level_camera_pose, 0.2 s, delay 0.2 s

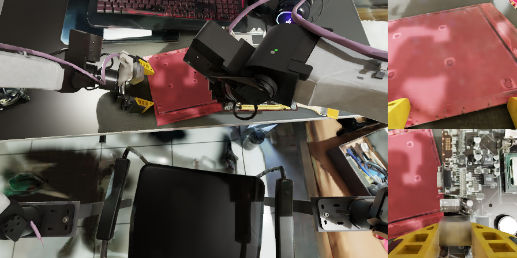R 81 427 236, 1 88 48, 100 -1 1, 27. L -129 537 288, 87 49 5, 4 3 -100, 94. Camera 550, 0 96 29, 100 0 0
R520607309501588548600499501027 L468634322587549505504503400094

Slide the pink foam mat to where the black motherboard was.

R520607309501588548600499501000 L474635323587550497497500400094
